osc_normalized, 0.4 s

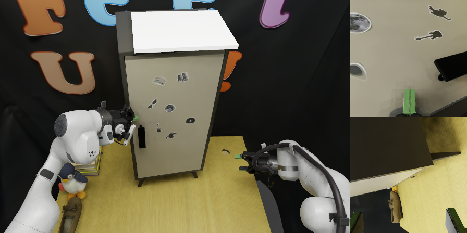R 524 -224 281, 37 83 -42, -16 -39 -91, 91. L 508 291 641, 61 -60 -52, -37 37 -85, 0. Camera -246 191 1418, 70 -6 -71, -4 -100 4

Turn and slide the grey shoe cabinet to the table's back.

[0.000, 0.000, 0.000, 0.000, 0.000, 0.000, -1.00, 0.033, 0.036, -0.001, 0.001, 0.001, -0.021, 0.99]
